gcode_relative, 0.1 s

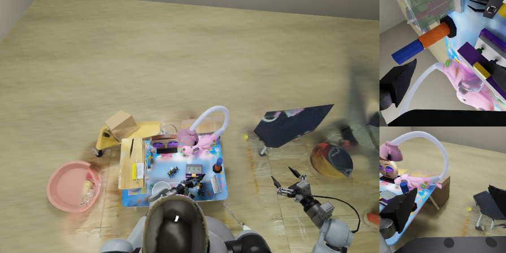R 298 -449 311, 89 36 -28, 38 -92 2, 92. L 369 -90 82, 58 -70 -41, 16 59 -79, 92. Camera 42 -32 1288, 47 -2 -88, -7 -100 -1

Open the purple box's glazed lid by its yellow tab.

T2 G91 G1 X6.3 Y-0.4 Z6.0 A1.0 B0.4 C0.3 S92.2
